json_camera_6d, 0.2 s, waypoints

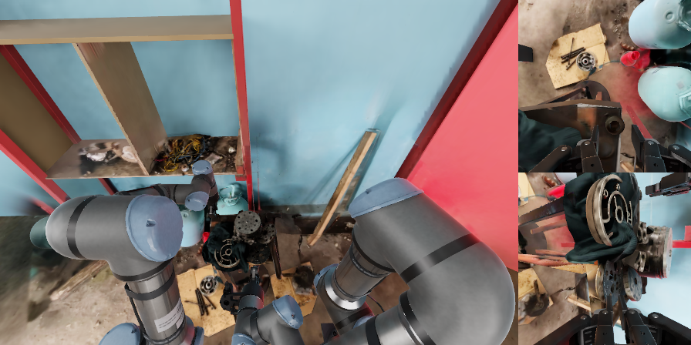R -14 379 821, 7 -20 98, 2 -98 -20, 12. L -218 199 1046, 2 71 71, -7 -71 70, 43. Camera 917, -2 -70 -71
{"right": {"position": [-0.014, 0.379, 0.821], "rotation": [-0.998, -0.037, 0.059, 0.025, -0.980, -0.200], "gripper": 0.012}, "left": {"position": [-0.218, 0.199, 1.046], "rotation": [-0.997, 0.065, -0.036, -0.072, -0.706, 0.705], "gripper": 0.043}}

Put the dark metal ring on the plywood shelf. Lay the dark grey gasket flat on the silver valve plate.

{"right": {"position": [-0.012, 0.391, 0.868], "rotation": [-1.000, 0.004, 0.027, -0.018, -0.819, -0.573], "gripper": 0.012}, "left": {"position": [-0.216, 0.216, 1.065], "rotation": [-0.997, 0.064, -0.037, -0.072, -0.705, 0.705], "gripper": 0.044}}
